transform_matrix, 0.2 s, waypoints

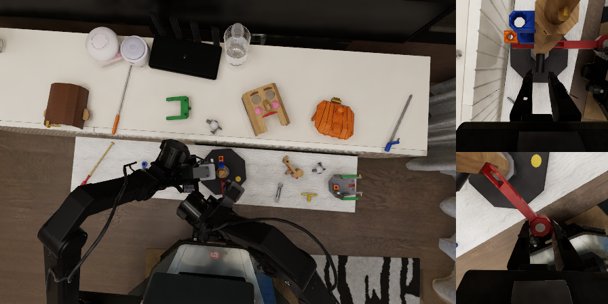R 266 -28 -1, 22 -12 -97, -53 -85 -1, 27. L 360 36 10, 10 -57 -81, -99 -16 -1, 22. Camera 384 -34 870, 5 1 -100, 8 -100 -1
right matrix: 0.821 -0.526 0.223 0.266 -0.511 -0.851 -0.124 -0.028 0.255 -0.012 -0.967 -0.001; gripper: 0.027
left matrix: 0.130 -0.986 0.101 0.360 -0.804 -0.165 -0.571 0.036 0.580 -0.007 -0.815 0.010; gripper: 0.022

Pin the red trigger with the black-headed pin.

right matrix: 0.821 -0.525 0.223 0.266 -0.511 -0.851 -0.123 -0.028 0.254 -0.013 -0.967 -0.001; gripper: 0.000
left matrix: 0.130 -0.986 0.102 0.358 -0.807 -0.165 -0.568 0.051 0.577 -0.008 -0.817 0.029
